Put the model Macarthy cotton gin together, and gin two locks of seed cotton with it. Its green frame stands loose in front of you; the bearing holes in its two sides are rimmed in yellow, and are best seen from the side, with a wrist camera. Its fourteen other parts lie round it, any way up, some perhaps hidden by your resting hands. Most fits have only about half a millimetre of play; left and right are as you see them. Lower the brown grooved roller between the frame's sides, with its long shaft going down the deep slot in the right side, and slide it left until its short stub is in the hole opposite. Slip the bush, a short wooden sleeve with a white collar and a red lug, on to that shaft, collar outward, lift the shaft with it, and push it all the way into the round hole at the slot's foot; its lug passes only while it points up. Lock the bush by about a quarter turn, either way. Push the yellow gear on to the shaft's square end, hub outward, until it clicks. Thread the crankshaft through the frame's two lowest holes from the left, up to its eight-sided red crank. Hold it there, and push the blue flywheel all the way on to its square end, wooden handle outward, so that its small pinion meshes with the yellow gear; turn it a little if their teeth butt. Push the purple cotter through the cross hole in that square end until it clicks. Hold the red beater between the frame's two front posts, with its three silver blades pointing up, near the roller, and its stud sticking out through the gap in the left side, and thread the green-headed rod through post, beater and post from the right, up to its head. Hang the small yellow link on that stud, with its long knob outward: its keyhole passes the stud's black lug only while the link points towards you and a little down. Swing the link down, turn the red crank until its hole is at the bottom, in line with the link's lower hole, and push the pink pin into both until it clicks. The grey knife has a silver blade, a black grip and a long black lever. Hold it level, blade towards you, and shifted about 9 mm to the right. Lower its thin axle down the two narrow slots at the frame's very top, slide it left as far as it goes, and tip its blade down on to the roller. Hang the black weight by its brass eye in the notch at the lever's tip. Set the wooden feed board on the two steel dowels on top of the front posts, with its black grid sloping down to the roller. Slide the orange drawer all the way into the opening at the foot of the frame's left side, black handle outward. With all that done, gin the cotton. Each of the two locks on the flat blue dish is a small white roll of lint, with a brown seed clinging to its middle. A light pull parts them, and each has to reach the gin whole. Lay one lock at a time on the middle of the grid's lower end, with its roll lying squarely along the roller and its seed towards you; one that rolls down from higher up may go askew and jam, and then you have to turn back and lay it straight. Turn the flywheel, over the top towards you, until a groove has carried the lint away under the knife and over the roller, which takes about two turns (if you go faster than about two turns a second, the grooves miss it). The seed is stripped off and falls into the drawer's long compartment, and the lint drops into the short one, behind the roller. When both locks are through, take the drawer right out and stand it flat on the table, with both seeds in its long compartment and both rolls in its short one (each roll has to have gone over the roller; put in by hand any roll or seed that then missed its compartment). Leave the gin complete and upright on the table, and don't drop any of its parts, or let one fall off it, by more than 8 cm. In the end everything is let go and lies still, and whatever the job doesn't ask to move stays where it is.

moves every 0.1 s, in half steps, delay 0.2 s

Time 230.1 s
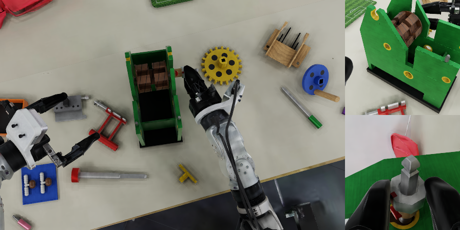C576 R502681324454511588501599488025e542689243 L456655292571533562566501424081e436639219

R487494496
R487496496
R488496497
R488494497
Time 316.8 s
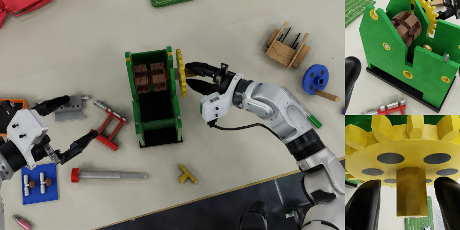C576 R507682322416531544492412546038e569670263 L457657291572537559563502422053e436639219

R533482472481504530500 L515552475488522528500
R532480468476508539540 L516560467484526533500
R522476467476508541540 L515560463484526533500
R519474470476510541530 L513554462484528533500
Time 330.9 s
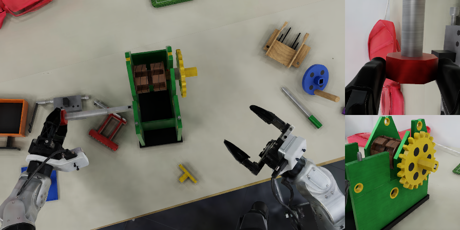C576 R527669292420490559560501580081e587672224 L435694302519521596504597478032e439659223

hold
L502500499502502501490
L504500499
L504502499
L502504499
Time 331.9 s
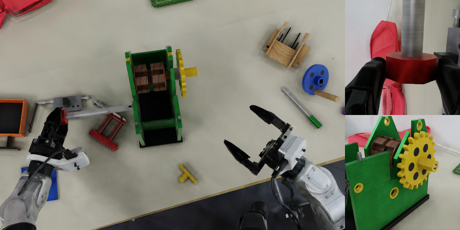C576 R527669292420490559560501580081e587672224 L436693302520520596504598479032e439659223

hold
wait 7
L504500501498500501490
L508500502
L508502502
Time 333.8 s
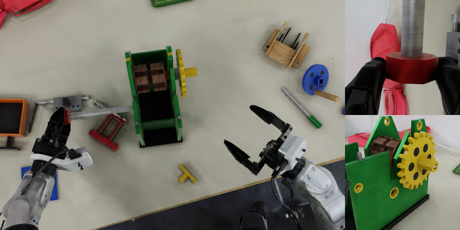C576 R527669292420490559560501580081e587672224 L437693302520521596501598478032e438658222

L504506499
L502506499
L500504500
hold
hold
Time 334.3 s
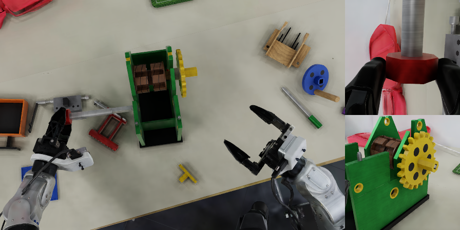C576 R527669292420490559560501580081e587672224 L438693302520521596502598478032e438658222

hold
hold
L516502502
L532500505
L542500506
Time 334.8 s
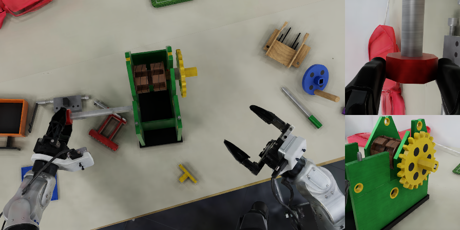C576 R527669292420490559560501580081e587672224 L438694302520521595502597478032e438658222

L542498506500500500490
L542498506
L542498506
L532498505
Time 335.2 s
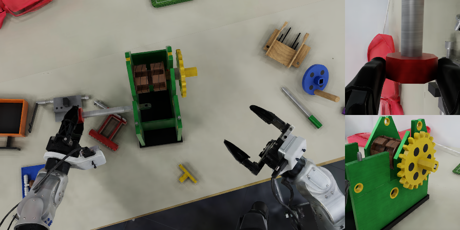C576 R527669292420490559560501580081e587672224 L446694303521522595502597477032e438659221

L524498503
L516498502
L514498502
L522498504
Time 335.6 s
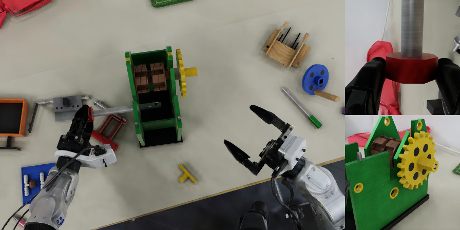C576 R527669292420490559560501580081e587672224 L450694304520522595502597477032e438659221

L526498503
L530498502
L535498502
L523498500
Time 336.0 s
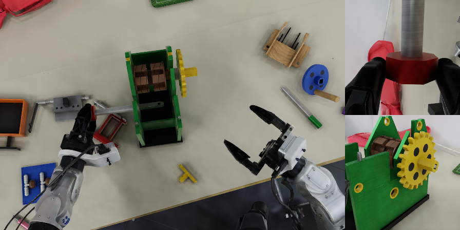C576 R527669292420490559560501580081e587672224 L453694305519522596503597477032e438660221

L518498501
L516498501
L516498501
L516496501
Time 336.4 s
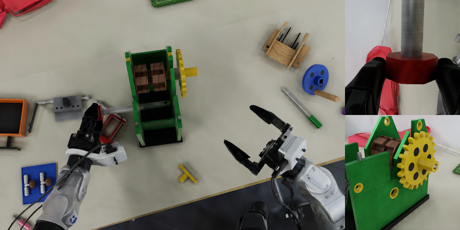C576 R527669292420490559560501580081e587672224 L455694305519522596503597477032e439660222

L516496501
L516498501
L518498501
L515496500
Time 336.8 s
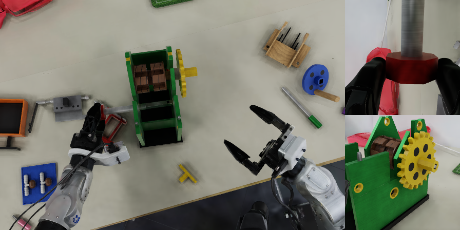C576 R527669292420490559560501580081e587672224 L456694305519522596503597477032e439661222

L511496499
L509496498
L508498500
L508498500
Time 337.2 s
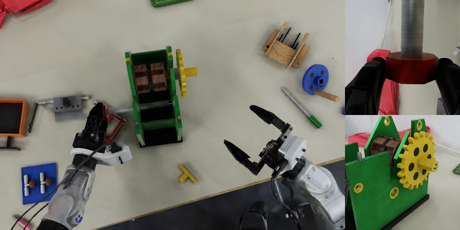C576 R527669292420490559560501580081e587672224 L457694305519522596503597477032e439661222

L506498500
L506498500
L506498500
L506498500
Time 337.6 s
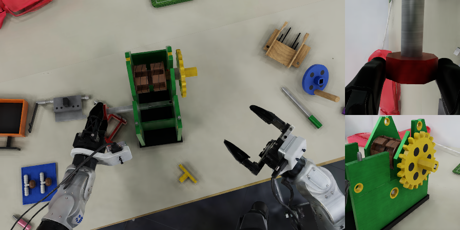C576 R527669292420490559560501580081e587672224 L457694305519522596502597477032e439661222

L504498499
hold
hold
hold
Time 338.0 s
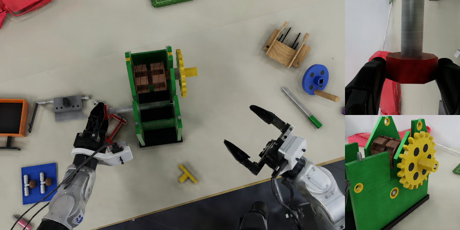C576 R527669292420490559560501580081e587672224 L458694305520522596502597477032e439661222

L516500502
L532500505500502500490
L542500506
L544500506
L530500504
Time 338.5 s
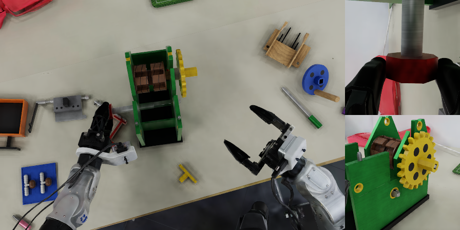C576 R527669292420490559560501580081e587672224 L462694306521522595502597477032e440662223

L528500504
L526500503
L528500504500502500490
L522502502
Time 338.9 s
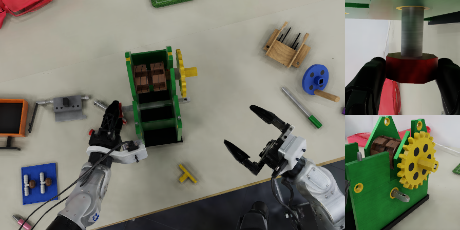C576 R527669292420490559560501580081e587672224 L467694307520522595502597477032e441663224

L520500502
L518500501
L516500501
L518502501
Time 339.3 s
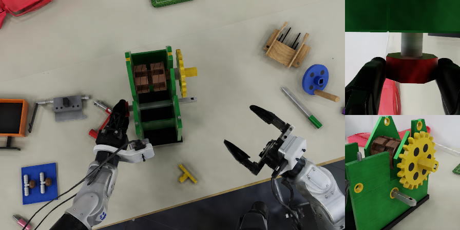C576 R527669292420490559560501580081e587672224 L470694307521522595502597477032e442664226

L518500501
L521500500
L515500500
L513500499
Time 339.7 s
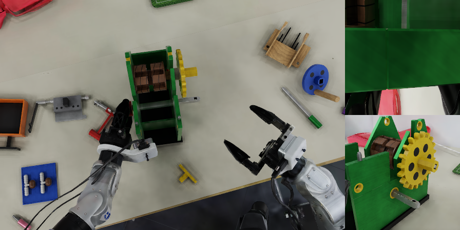C576 R527669292420490559560501580081e587672224 L471694307520522595502597477032e442665226

L513500499
L513500499
L513500499
L513500499
L511500499
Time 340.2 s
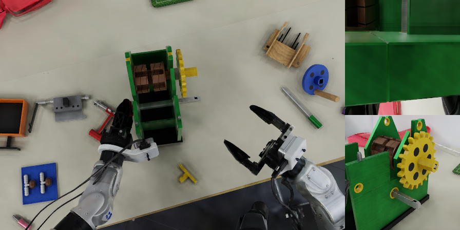C576 R527669292420490559560501580081e587672224 L472694307520522596502597477032e443665227

L511500499
L509500498
L506500500
L506500500
L504500499
L504500499
L504500499
L506500500
L506500500
L504500499
L504500499
L504500499
L511502497490504497490
L516502496481506494490
L518500497491506495490
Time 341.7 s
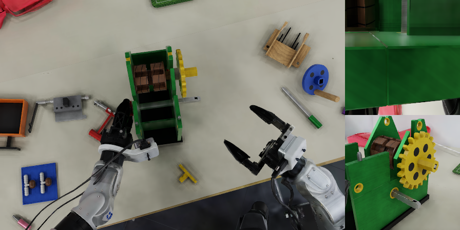C576 R527669292420490559560501580081e587672224 L472694307520522595501597477032e442665227

L516500496507504496490
L513498498520504497490
L513500498521504500490
L507500496504504499490
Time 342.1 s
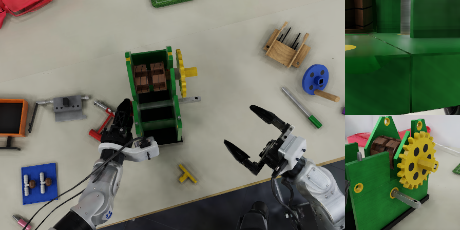C576 R527669292420490559560501580081e587672224 L473694308520523595501597476032e442665227

L505502495490502497490
L507502496480502496490
L507502496477502493490
L507502498493502496490
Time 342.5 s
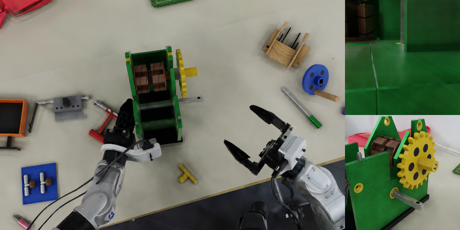C576 R527669292420490559560501580081e587672224 L473694308521524595500597476032e443666227

L507500498511500497490
L505500497513500499490
hold
L503500497
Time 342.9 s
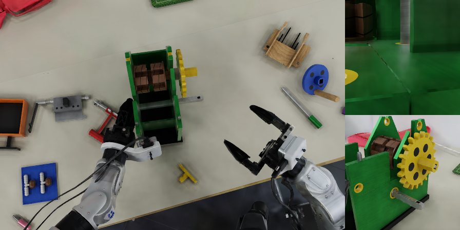C576 R527669292420490559560501580081e587672224 L473694308520525595501597474032e443665227

L505500497
L505502497
L505502497
L505500497
L503502497
L503502497
L505500497
L505502497
L505502497
L505502497
L503502497
L503500497
R512510508498492485469 L502502499499502498490
R527520516498484472469 L502502499498502499490
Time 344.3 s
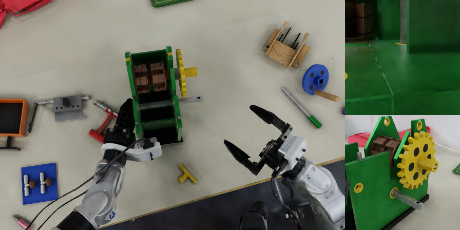C576 R527669292420490559560501580081e588671225 L473694308520524595500597476032e443665227

R539528524493478465481 L502502499
R544524529493480465500 L502502499
R548516528493478465500 L504502499
R550508529493478465500 L502502499
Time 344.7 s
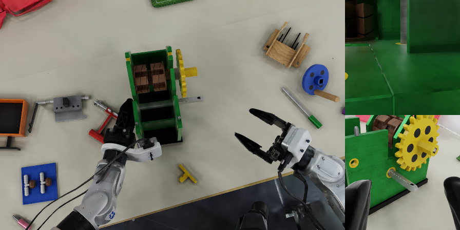C576 R532674295413508549548492587050e591665230 L473694308520524595500597476032e443665227

R550498529491480466500 L502502499
R547490526491480466500 L504502499
R541490524491480466500 L502502499
R537490523493482465500 L502502499
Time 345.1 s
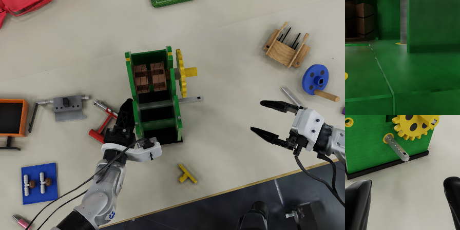C576 R539675298411530534531487594050e592656238 L473694308520524595500597476032e443665227

R535502523490486462500 L504502499
R535508523491490458500 L502502499
R540512526492494456500 L502502499
R547520526490500455500 L502502499
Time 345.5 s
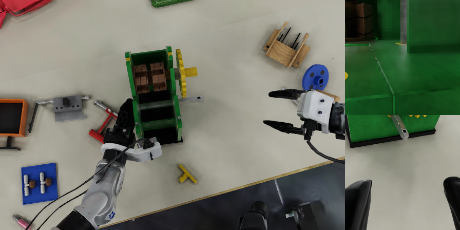C576 R543673301415548523518485597050e592649245 L473694308520524595500597476032e443665227

R555524526490506454500 L502502499
R561526528491510452500 L502502499
R568524530493516452500 L502502499
R574518534494520455500 L502502499
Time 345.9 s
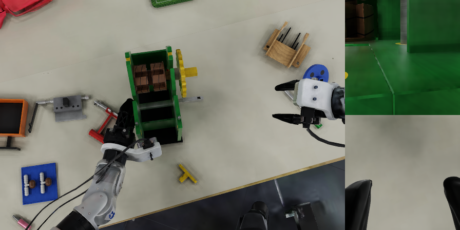C576 R549676305432571518510485598050e589644251 L473694308520524595500597476032e443665227

R578520533494526457500
R579514537495528459500
R578516533494534463500 L502502499
R577512535495536465500
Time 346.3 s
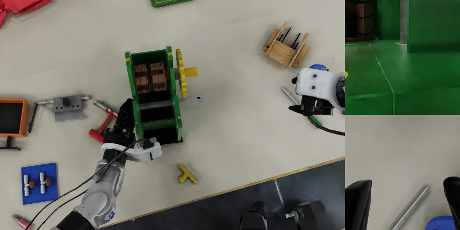C576 R560680311454587521516485598050e587643255 L473694308521524595500597476032e443665227

R574512532494540469500
R564510531495540474500 L502502499
R550506521497532480500
R543502517499530483500 L502502499
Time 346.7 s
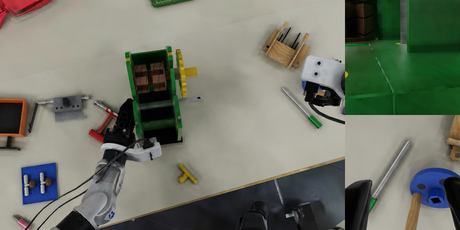C576 R570683316475594524532484594050e584644259 L473694308521524595500597476032e443665227

R539500517500528485500 L502502499
R534498518502528486500
R527496514501520490500e491488510
R524494511500518492500e491486508 L502502499
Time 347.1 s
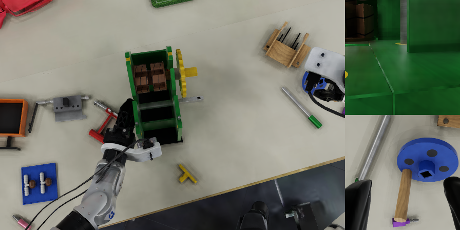C576 R575684318486596525542483589050e582644262 L473694308521524595500597476032e443665227

R522496510502518494500 L502502499
R526498510502522492500
R521498512502520492500
R523494515503520490500
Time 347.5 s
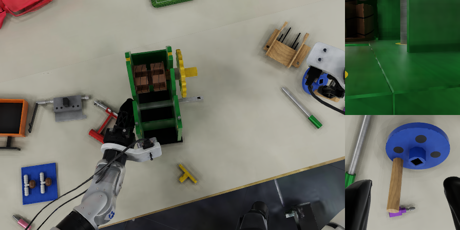C576 R578685320494597525549481585050e580643263 L473694308521524595500597476032e443665227

R519492512502516492500
R517492507504510495500
R511490505503506497500
R507490504
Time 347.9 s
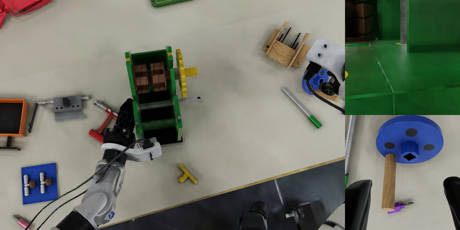C576 R580685321500597525555479581050e579644265 L473694308521524595500597476032e443665227

R509488505504506499500
R507490504
R507490504
R505492504
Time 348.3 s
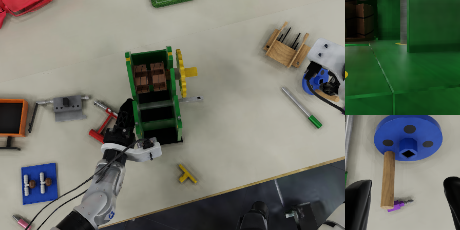C576 R580685321501597525556479580050e579644265 L473694308521524595500597476032e443665227

R503494503
R504498501
R502498501
hold
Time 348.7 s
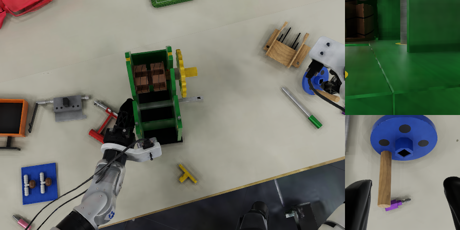C576 R581684322501596527557477579050e579643265 L473694308521524595500597476032e443665227

hold
L502502499
R501522504498500499486
R501544511498500499486 L502502499
R502558515500500500492
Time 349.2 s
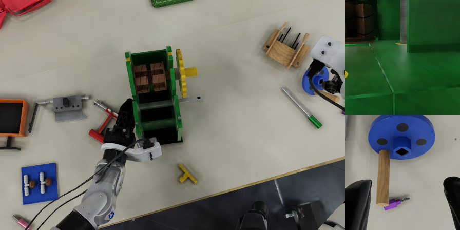C576 R581685322501596527557477579044e578644266 L473694308521524595500597476032e443665227

R502556515
R499538512
R495532509
R496530507
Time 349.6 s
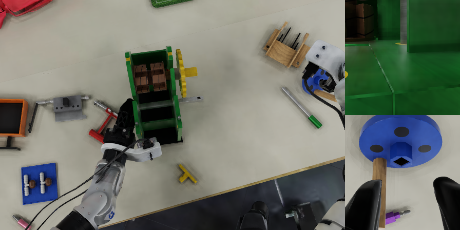C576 R582693324503596527557477579037e576648267 L473694308521524595500597476032e443665227

R494532507 L502502499
R494528507 L502502499
R497522503
R495520503
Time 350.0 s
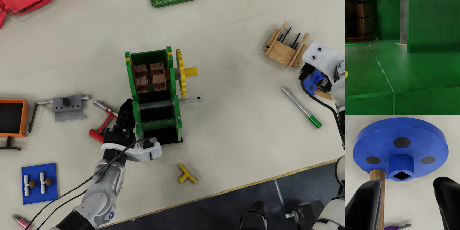C576 R582698325502596527558477578037e574650268 L473694308521524595500597476032e443665227

R495518503
R493520502
R495520503
R495514503
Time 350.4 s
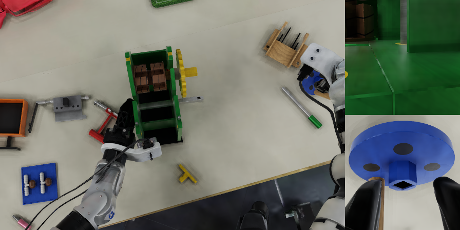C576 R583701326502596527558477578037e573651269 L473694308521524595500597476032e443665227

R496508501 L502502499
R496502501
R493502502
R494502500
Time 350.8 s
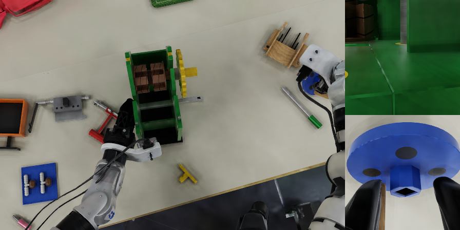C576 R583703326501596527558477578037e572652270 L473694308521524595500597476032e443665227

R494502500
R494502500
hold
hold
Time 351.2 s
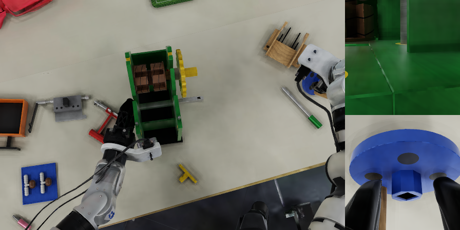C576 R582703326501596527557477579037e572652270 L473694308521524595500597476032e443665227

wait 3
L502502499
R500500500500498500463
R500500500500498500463
R500500500500500500477
